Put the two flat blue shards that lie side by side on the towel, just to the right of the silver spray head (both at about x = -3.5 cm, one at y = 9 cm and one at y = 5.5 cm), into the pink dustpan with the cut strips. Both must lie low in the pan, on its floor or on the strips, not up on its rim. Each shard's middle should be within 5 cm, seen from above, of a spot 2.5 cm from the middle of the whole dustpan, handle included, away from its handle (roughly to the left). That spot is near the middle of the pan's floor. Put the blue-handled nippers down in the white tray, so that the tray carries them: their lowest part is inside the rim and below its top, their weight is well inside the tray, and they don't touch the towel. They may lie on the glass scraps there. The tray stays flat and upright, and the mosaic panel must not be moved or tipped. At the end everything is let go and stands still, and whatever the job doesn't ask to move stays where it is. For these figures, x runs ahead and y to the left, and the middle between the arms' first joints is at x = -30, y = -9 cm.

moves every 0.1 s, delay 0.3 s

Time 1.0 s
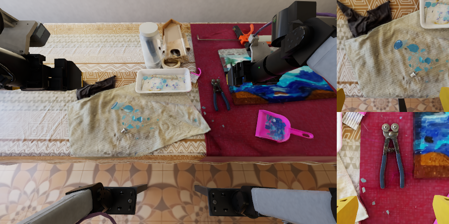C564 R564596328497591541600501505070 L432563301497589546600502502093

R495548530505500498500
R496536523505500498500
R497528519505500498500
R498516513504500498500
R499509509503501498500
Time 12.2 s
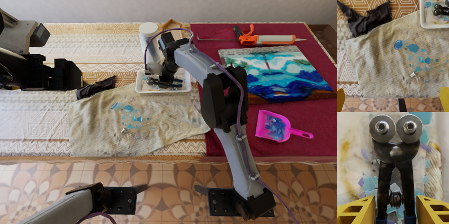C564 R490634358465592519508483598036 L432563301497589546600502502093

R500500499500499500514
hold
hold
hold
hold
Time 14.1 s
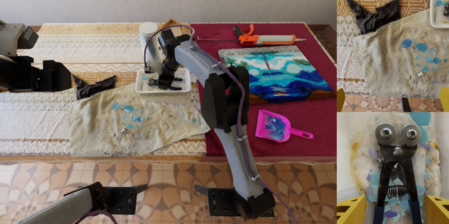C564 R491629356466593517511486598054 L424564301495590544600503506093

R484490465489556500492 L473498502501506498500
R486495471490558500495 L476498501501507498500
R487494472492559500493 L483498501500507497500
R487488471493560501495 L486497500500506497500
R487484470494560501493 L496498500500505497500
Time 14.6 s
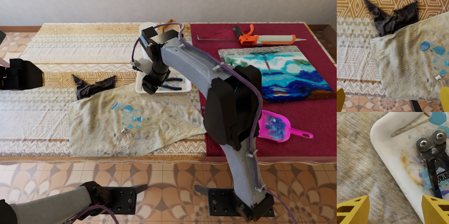C564 R482620338474595515556502583047 L407564302493589545600504507093

R488484468493560500495 L503499499500505496500
R490489466492560499495 L507499499500504496500
R492492464491560498500 L507498499500503496500
R491495466491559498500 L506499499500502496500
R491498467491559498500 L506499499500502496500
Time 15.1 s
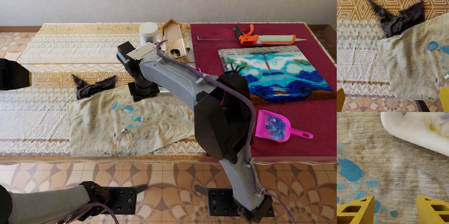C564 R473621324484598514594511531037 L401564302494589545600505504093

R492507469491559498500 L505500499500502497500
R493517469489559497500 L503500499
R495523472491549496500
R497529473491539495500
R502528480493526494500
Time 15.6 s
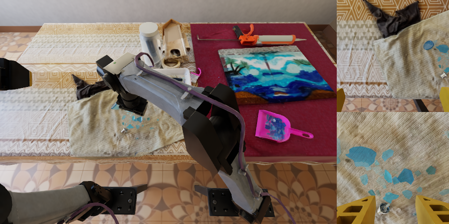C564 R465620309488599507593514466036 L402563302497589545600502502093

R502521489496516495500
R503516497499510496500
R503515499499506496500
R504515498499504495500
R503514498500503495500
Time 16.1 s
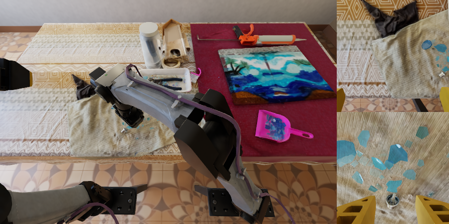C564 R463624302491600503575509434036 L403563302498589545600501502093

R503513499500502496500
R503509499501501496500
R503504500501500497500
R503502502
R503501502
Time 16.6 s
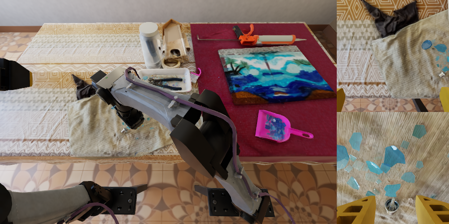C564 R463627301492600501572506431036 L403563302498589545600501502093

R502500502
hold
hold
hold
hold
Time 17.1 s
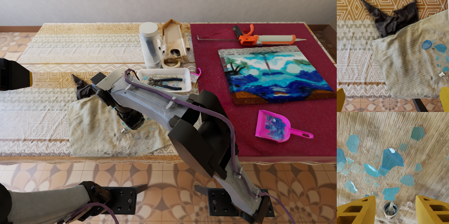C564 R464628302494600502572506431036 L403563302498589545600501502093

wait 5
R502504498499500499500
R505510496498499498500
R506515495497499497500
R508519494497498496500
R508521494496498495500
R507520494497498496500
R505515496498498497500
R504510497
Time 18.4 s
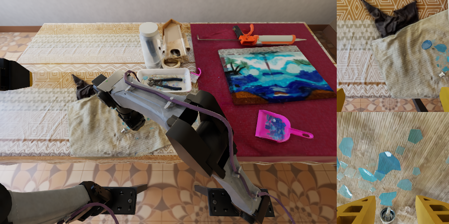C564 R465630301497600501572503431036 L403563302498589545600501502093

R503508498
R503508498
R503510497499499498500
R503511497
R503512497
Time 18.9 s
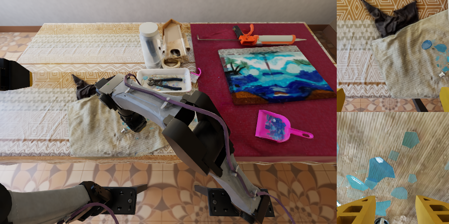C564 R466633300499600499573500432036 L403563302498589545600501502093

R503511498
R502509498499499499495
R502508498499499499495
R501508498499499499492
R501506499500499500492
R501505499500499500492
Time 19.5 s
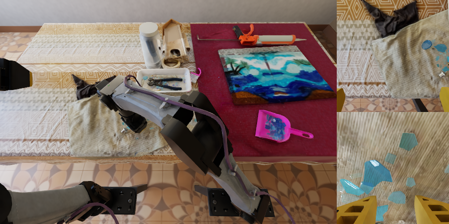C564 R466635300501600498573498432033 L403563302498589545600501502093

R501504499500499500492
R500502500500499500492
R500501500500500500492
R500501499500500500493
R500501499500500500495
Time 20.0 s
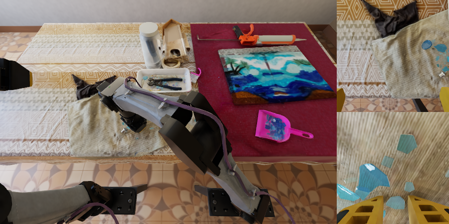C564 R467637300501600498574498432019 L403563302498589545600501502093

R501501499500500500495
R501501499500500500506
R500501499
hold
hold
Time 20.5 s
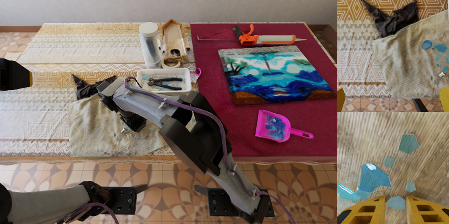C564 R467637300501600498574498433017 L403563302498589545600501502093

R502488501
R504475503
R514457505501500499500
R523440508502500498500
R544437509504501499500
R563436510506502500500
R580447508507502500500
R581462510508501500500
R576476510508499501500
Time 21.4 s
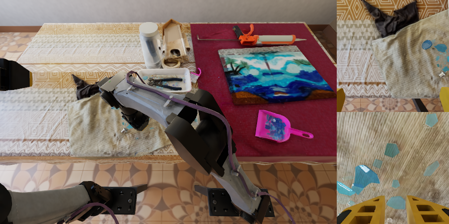C564 R474630299505600497575494434017 L403563302498589545600501502093

R571482512509498502500
R570481513510498503500
R569479514512498503500
R570479515512497502500
R571480514511497501500
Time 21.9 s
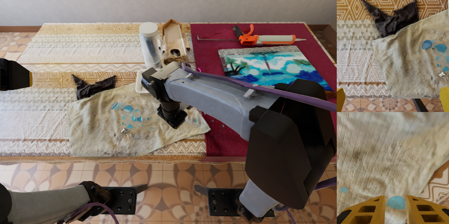C564 R505623298510599497572490431017 L403563302498589545600501502093

R572482513510496501500
R573483512509496502500
R573484511508495501500
R573484510508494501500
R572485509507493501500
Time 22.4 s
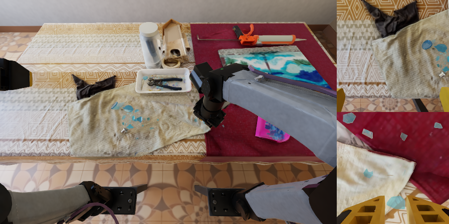C564 R536622300510600501570494429017 L403563302498589545600501502093

R573485508507493501500
R572485509507492502500
R571486510507492502500
R570489512508492502500
R570492517508492502500
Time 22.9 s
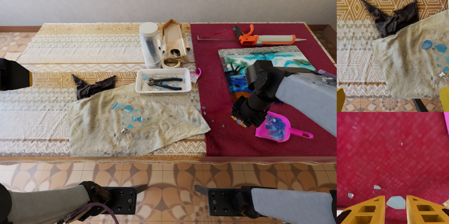C564 R572621300510599501568494427017 L403563302498589545600501502093

R564496520508492501500
R559498521509493500500
R546496520509493500500
R537494520509494500500
R524490520509496499500
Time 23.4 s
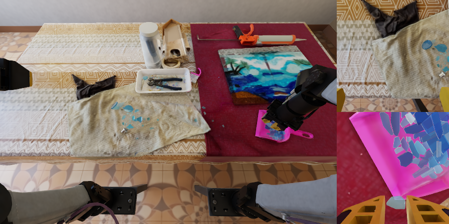C564 R600624298508600500569494428017 L403563302498589545600501502093

R516487519509497499500
R510486517509498499500
R509486517509499499500
R509486517509500499500
R509486516508501500500
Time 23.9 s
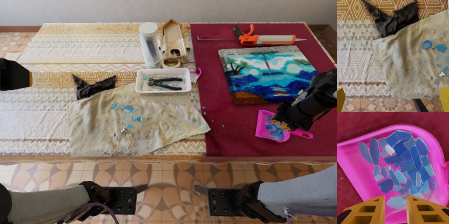C564 R609627299507600501573495432017 L403563302498589545600501502093

R508487513507501500500
R505491509505501500500
R501497503
hold
hold
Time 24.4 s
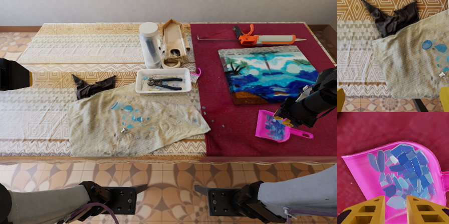C564 R611624302507599507573499432017 L403563302498589545600501502093

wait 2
R501505500498500501500
R502511500496500502500
R502518500494500503500
R501525499493500505500
R500524497492500505500
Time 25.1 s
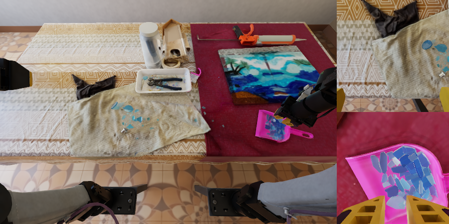C564 R611624303507599508573501432017 L403563302498589545600501502093

R500521498493500504500
R500515499495500503500
R499513498496500503500
R499509497496500502518
R499507497497500502518
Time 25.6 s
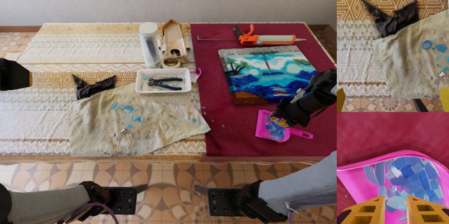C564 R612631304502600502573500432017 L403563302498589545600501502093

R499505497497500501511
R499505497
R498505497
R498505497
R498504496
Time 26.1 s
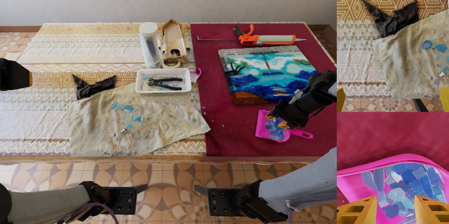C564 R612633304501600500573499432033 L403563302498589545600501502093

R498502497
R498501497
R498500498
R499500497
R499500497
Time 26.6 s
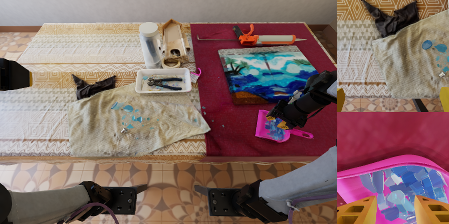C564 R612634304500600499573499432033 L403563302498589545600501502093

R499500497
R499500498
hold
hold
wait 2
R500487500
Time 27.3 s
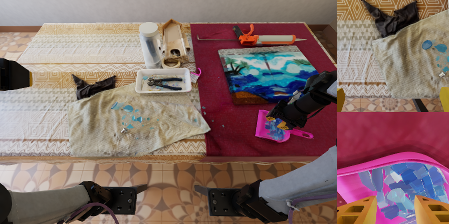C564 R612634303500600498573499432033 L403563302498589545600501502093

R500475500
R494457500
R486444498
R461448495
R438454495502500499500
R421470494502501500500
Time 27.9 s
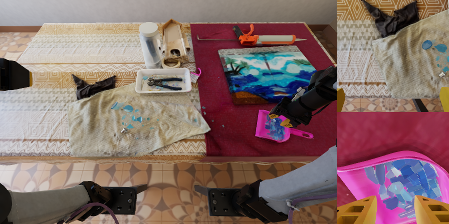C564 R612630304499600497573499432033 L403563302498589545600501502093

R415487490500503502500
R418498489499506502500
R420500491501508502500
R421498493502508502500
R422496495504509502500
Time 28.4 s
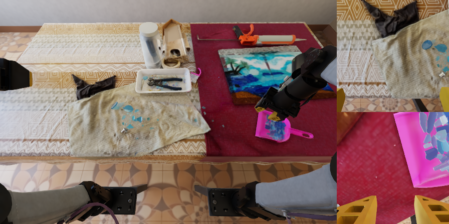C564 R591616305500600499577499436033 L403563302498589545600501502093

R422496497505510502500
R422497497505510503500
R422498498505510503500
R423498499505510504500
R422498502505510504500
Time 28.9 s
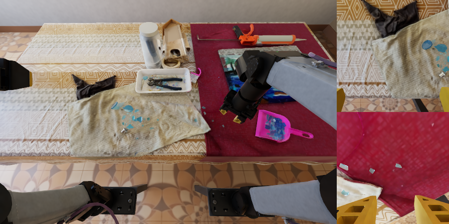C564 R558617303500600495577497436033 L403563302498589545600501502093

R420499506505510505500
R419501507505510505500
R419501506504510505500
R419500505504510505500
R419500504503509505500
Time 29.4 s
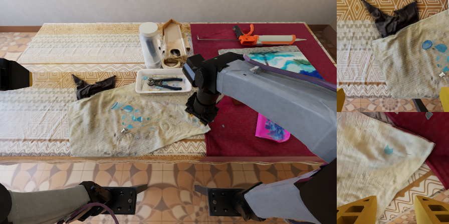C564 R524617300500600497576498435033 L403563302498589545600501502093

R420501501502508504500
R422503499501508503500
R427508495499507502500
R431514493499507501500
R442519493498506500500
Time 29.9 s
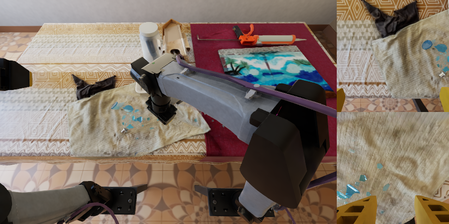C564 R490618302496600502573505432033 L403563302498589545600501502093

R450522492498505499500
R465520493498505498500
R475517493498504498500
R488510494498503498500
R496505494499502498500
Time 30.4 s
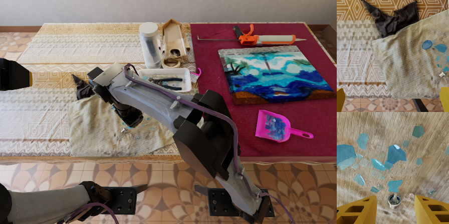C564 R462624302492600504571508430033 L403563302498589545600501502093

R500502494499502498500
R501502494
R500501495
R499501495
R499501496
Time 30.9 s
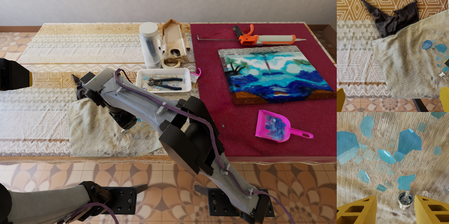C564 R457627302493600503569507428033 L403563302498589545600501502093

R499501497
hold
R501502501
R501502501
R501502501
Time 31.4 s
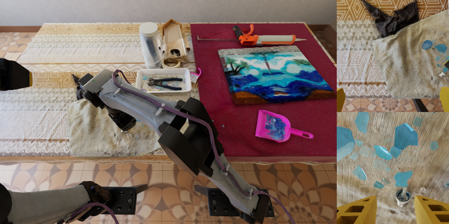C564 R457627300494600502569506428033 L403563302498589545600501502093

R501501501
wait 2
R502507500499499498500
R503513498498499497500
R504518498498499496500
R504518497498498496500
R504515497498498497500
R503514497498498497500
R503511497498498498500
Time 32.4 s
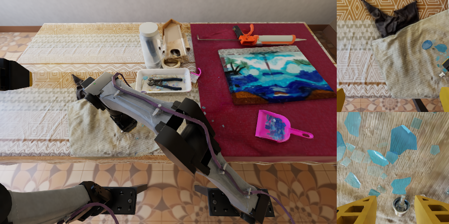C564 R457630300497600501569503427033 L403563302498589545600501502093

R503509498498498498500
R502506498
R502505498
R502505498
R502506498
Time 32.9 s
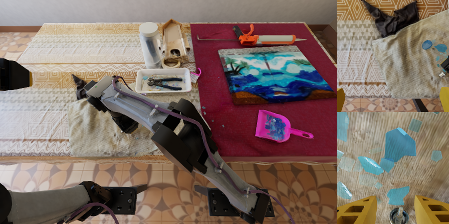C564 R458634300500600499569500427033 L403563302498589545600501502093

R502507498
R502508498
R502508498499498499495
R501507498499498499495
R501507499499498499492
R501506499499498499492
R501504499499498500492
